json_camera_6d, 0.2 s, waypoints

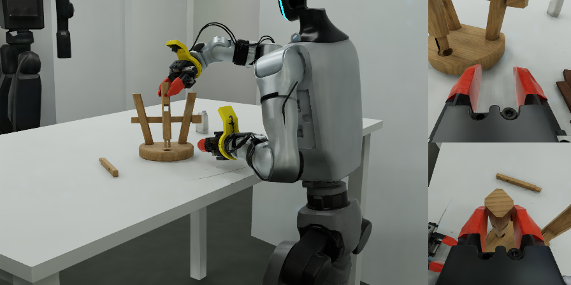R -114 -119 1354, -49 63 -60, -79 -3 61, 23. L -17 4 1355, -55 -1 83, 83 -12 55, 32. Camera 352, 1 -97 -23
{"right": {"position": [-0.114, -0.119, 1.354], "rotation": [-0.373, -0.773, -0.513, -0.789, -0.028, 0.614], "gripper": 0.023}, "left": {"position": [-0.017, 0.004, 1.355], "rotation": [-0.095, -0.993, -0.076, 0.829, -0.121, 0.546], "gripper": 0.032}}

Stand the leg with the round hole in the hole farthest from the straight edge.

{"right": {"position": [-0.112, -0.112, 1.358], "rotation": [-0.358, -0.779, -0.514, -0.790, -0.040, 0.611], "gripper": 0.000}, "left": {"position": [-0.017, 0.005, 1.355], "rotation": [-0.095, -0.992, -0.081, 0.830, -0.124, 0.544], "gripper": 0.033}}
